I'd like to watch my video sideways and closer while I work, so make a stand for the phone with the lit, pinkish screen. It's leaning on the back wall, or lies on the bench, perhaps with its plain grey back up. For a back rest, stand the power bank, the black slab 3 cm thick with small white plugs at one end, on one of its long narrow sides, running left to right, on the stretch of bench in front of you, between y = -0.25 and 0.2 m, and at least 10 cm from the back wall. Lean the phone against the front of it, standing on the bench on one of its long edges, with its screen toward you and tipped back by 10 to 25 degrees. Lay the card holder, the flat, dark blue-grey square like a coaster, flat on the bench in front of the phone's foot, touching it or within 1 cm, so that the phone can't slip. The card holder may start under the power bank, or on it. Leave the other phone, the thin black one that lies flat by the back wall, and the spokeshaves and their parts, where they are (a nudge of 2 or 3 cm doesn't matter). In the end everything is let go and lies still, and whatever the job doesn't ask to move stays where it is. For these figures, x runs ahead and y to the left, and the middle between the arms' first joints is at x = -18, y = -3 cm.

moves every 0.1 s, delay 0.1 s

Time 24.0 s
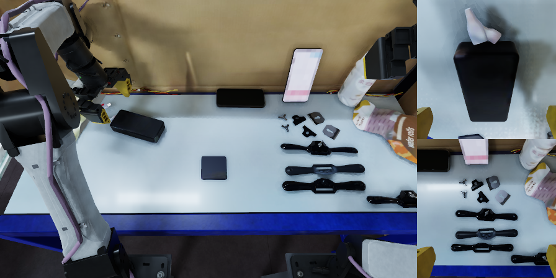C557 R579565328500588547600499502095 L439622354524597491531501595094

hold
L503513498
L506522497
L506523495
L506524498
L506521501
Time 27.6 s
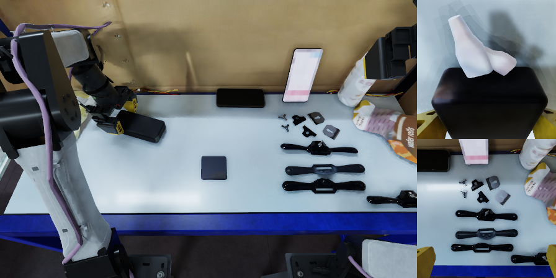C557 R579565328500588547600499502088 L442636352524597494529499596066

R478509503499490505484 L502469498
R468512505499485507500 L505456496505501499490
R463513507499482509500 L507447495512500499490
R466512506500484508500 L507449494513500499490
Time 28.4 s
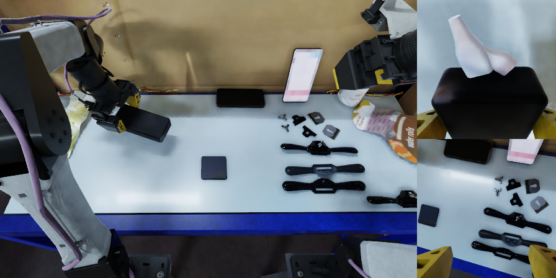C557 R563572329477588541596512527065 L449624346524597504533488594066

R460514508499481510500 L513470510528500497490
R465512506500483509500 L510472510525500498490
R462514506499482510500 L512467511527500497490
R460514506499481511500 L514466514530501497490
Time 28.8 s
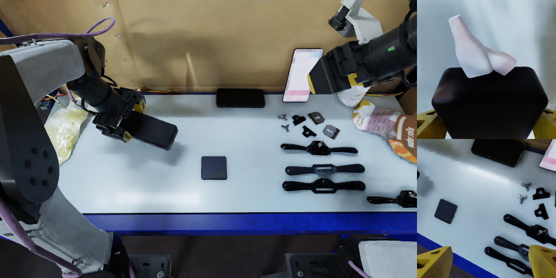C557 R553576331465587535589519541065 L454622341526595517533474591061

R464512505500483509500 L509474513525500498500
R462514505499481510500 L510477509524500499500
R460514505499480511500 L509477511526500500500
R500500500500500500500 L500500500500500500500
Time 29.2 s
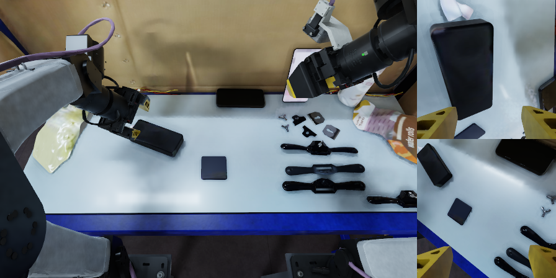C557 R542580333452583526578527556065 L461617339530588538534453582053

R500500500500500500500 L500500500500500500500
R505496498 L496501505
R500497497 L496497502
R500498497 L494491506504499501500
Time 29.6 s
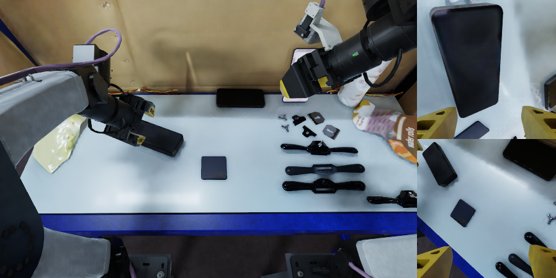C557 R541581334452584526578527557065 L462620337532589534534456583053

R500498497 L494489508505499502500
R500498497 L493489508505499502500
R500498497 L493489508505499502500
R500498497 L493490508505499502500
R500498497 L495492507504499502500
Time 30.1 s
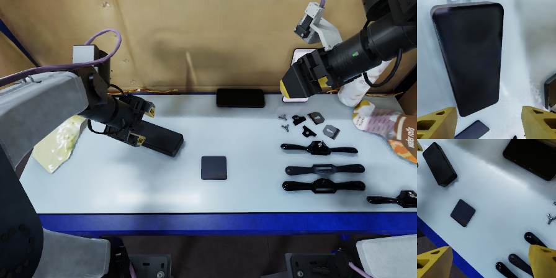C557 R541581334452584526578527557065 L462619337532588535534455583053

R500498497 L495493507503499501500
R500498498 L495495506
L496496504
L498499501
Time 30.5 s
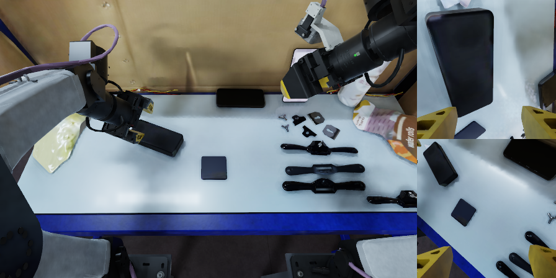C557 R541581333452584526578527557065 L461617339531587537533453582053

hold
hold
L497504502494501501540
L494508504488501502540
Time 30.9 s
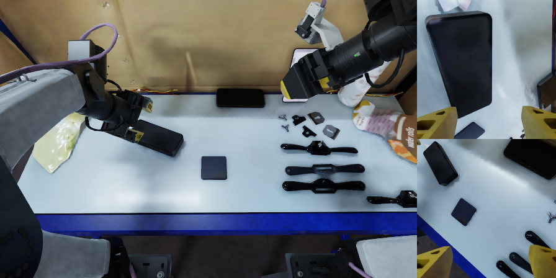C557 R541581333452584526578527557065 L461617339531587538533453582061

L491513505480502503524
L490522501473502504500
L489524495470502504500
L489524491468502504500
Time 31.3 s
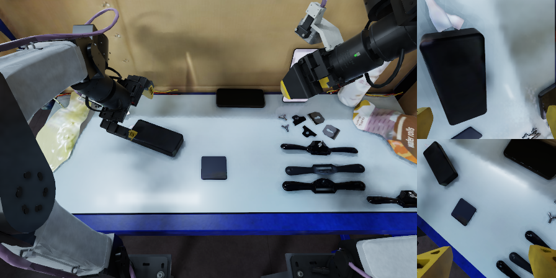C557 R541581333452584526578527557065 L458618346528592526535465587094

L491528487468502504500
L492532485467502504500
L498536479474502502500
L503533476481502501500
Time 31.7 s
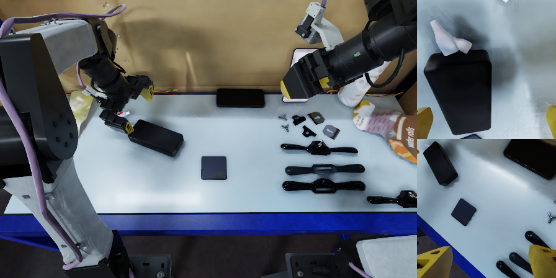C557 R541580333452584526578527557065 L454625350524597504537487592094

L507528476487502500500
L507526479490501500500
L507524483491501500500
L507524485492501500500
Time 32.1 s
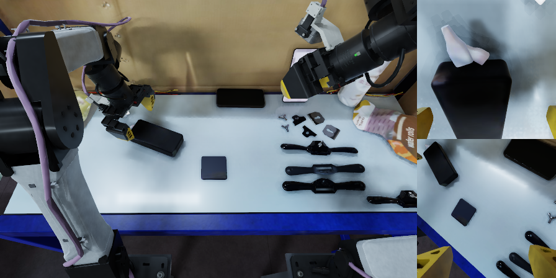C557 R541580333452584526578527557065 L454630347524597496537494593094

L507523486493501500500
L507524485492500500500
L507524485492500500500
L508523486492500499500
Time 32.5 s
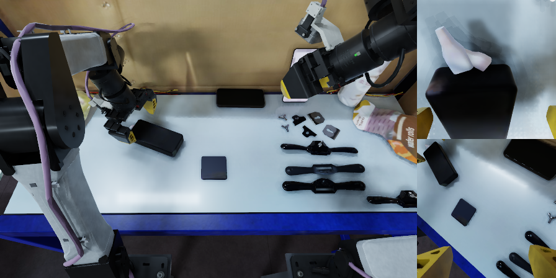C557 R541580333452583526578527557065 L455633347523597496538494592094

L507522485492500499500
L506519485492500499500
L506516485492499499500
L506515485492499499500
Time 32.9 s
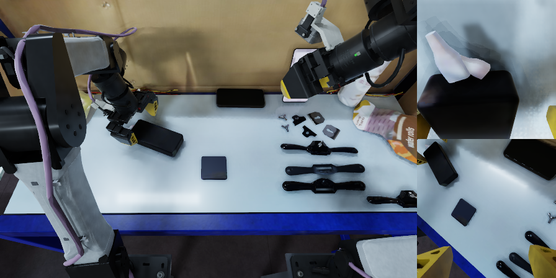C557 R541580333452583526578527557065 L455635347523597497538494592094

L506514484491499499500
L506514484491500499500
L506512486492500499500
L504507489494500500500
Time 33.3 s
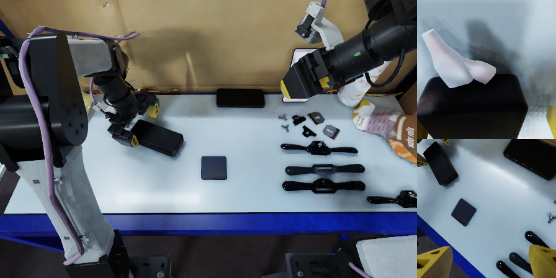C557 R541580333452583526578527557065 L456637345523597494538497592094

L502502492497499500500
L500499496
L500499498
L499498501
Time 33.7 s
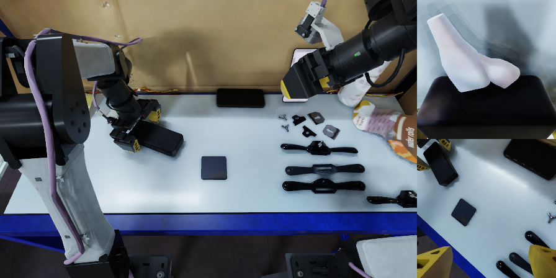C557 R541580333452583526578527557065 L457639343524597489538501593094

L499498501
L499498501
L499498501
L500498501
L500498501
L500498501
L500498501
L500498501
L500498501500500500460
L500498501500500500460
L500498501500500500475
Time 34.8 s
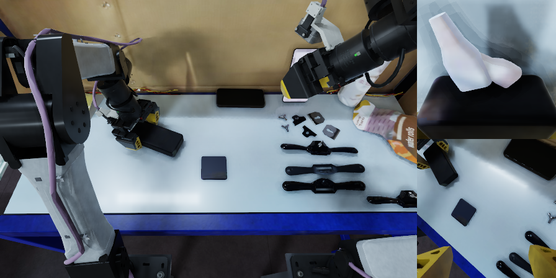C557 R541580333452583526578527557065 L457639343524597489538501593071

L500498502501500500487
L500498502501500500487
L500498501501500500486
L500498501
L499498501
L500498501
L500498501
L500498501
L500498501
L500498501
L500499501
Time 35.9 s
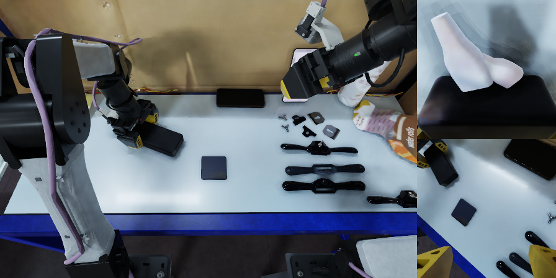C557 R541580333452583526578527557064 L457639343524597489538501593066

hold
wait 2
L500484501
L501469501
L501465501
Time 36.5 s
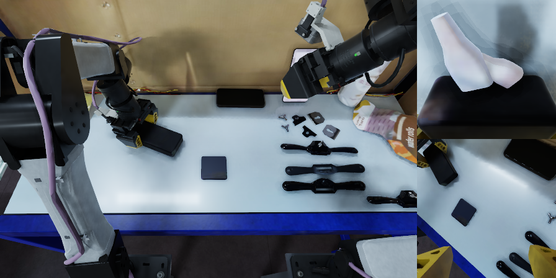C557 R541580333452583526578527557064 L456637343522597490538501593066

L505456500506501498490
L508455495511501497490
L509465492509501497490
L512476492512501496490
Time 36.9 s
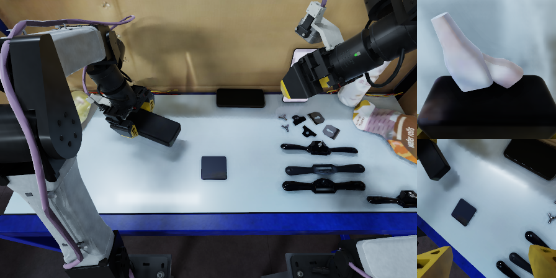C557 R541580333452583526578527557064 L456625344521598499538493592066

L516488494515501495490
R488505502500494503500 L518493496520501494490
R476509503499489506500 L519488503525501493490
R464515505498483508500 L518483512529501493490
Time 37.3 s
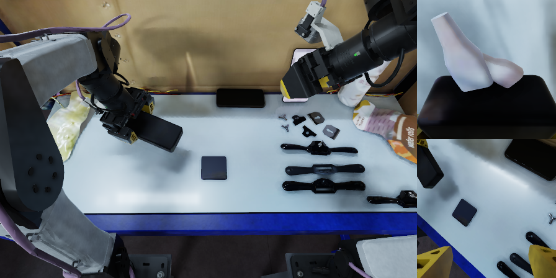C557 R540581333450583525576529558064 L459620337522597511539481590066

R456518506498479510500 L518481517530501493490
R466513504500483508500 L515485519524501494490
R466511504501483509500 L515485520524501494490
R464509504502481510500 L516483520526501494490
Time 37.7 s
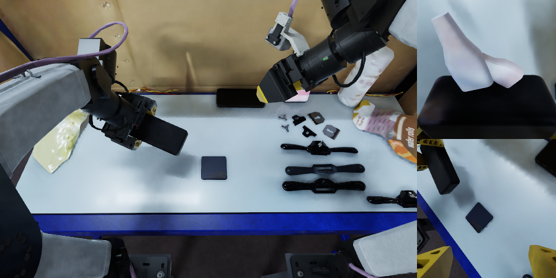C557 R529586335440579513564537568064 L462617335525592531539461584066

R469509503501483509500 L514485518523501494490
R465511504501482509500 L515479519525502494490
R463510504501481510500 L515476523529502494490
R468506503502483509500 L514478522526502494490
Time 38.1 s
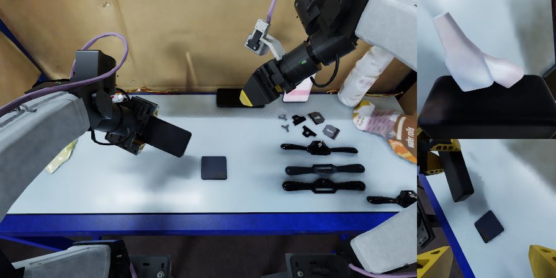C557 R520590337433574502549542576064 L465616333526585545538448577066

R468509502501483510500 L515476521526502494490
R472508501501484509500 L514473524526502494490
R471507501501484509500 L514473523526502495490
R477506499500487507500 L512473523523502495490
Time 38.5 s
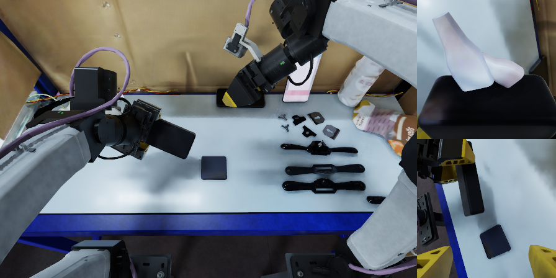C557 R510593339428568491533546583064 L467615332528577557537437568066

R481505497499489506500 L510472524522502495490
R485504496499490505500 L509473524521502495490
R485504496499491505500 L509473523521502496490
R487506494498492504500 L510473522520502496490
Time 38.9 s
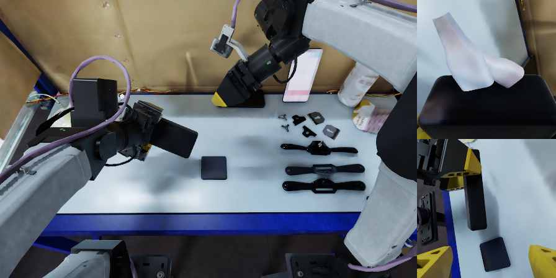C557 R504594340425565485522546586064 L468614332529571564537430561066

R489506494497493503500 L510472522519502496490
R490505495497493503500 L508472522519502496490
R490505495498493503500 L507471522519501496490
R490506494497493503500 L507472521519501496490
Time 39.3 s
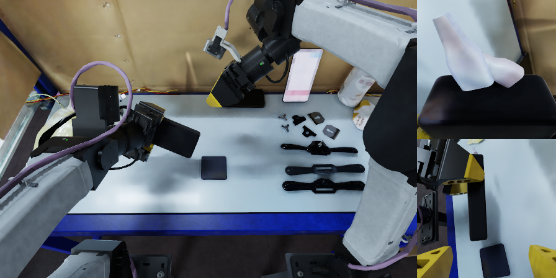C557 R501595341424562481517547587064 L470614332530567568536426557066

R493505493497494502500 L507472521517501497490
R495504493497496501500 L507472521516502497490
R498503493497497501500 L505473522515501497490
R498502493497498501500 L505474522515501497490
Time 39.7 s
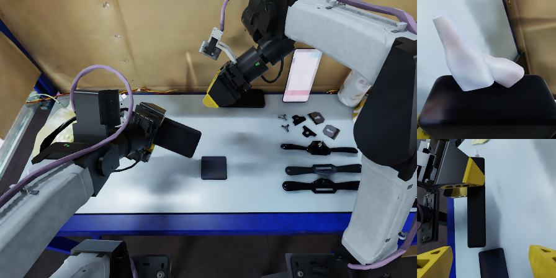C557 R499596341424561479513547588064 L470613332531565570536424555066

R498502493497498501500 L505474521514501497490
R498503493497498500500 L505475520514501497490
R499503494498498500500 L504476519513501498490
R499503495 L504478517512501498490
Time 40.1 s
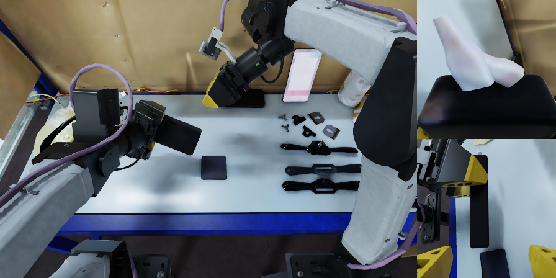C557 R499596340423560477511547587064 L471612334531563572535423552066

R500503498 L503481515510501498490
R501503499 L503484513508501499490
R501503499 L501487510507501499490
R501502499 L501489508506500500490
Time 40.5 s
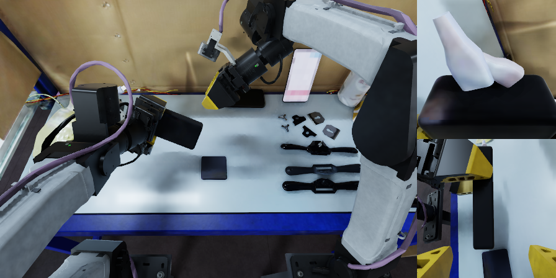C557 R498596339424560476510548587064 L471610336532558575535419548066

L500490505504500500490
L499494503
L499496502
L499496501
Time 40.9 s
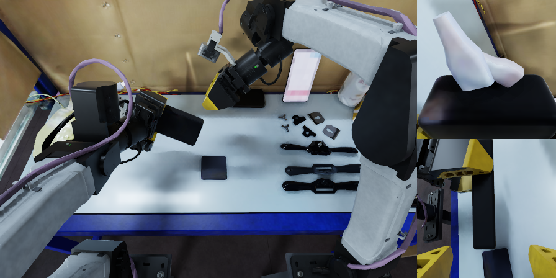C557 R499597339424560476510548587064 L472608337533555576534418545066

L499497501
hold
hold
hold
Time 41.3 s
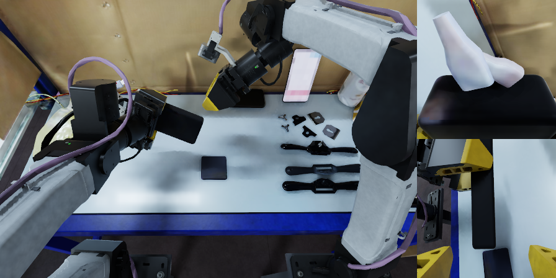C557 R499597339424560476510549587064 L472607338533555577534417544066

R489507494
R480514489
R479512489
R478504494504501502500
R481498501506502503500
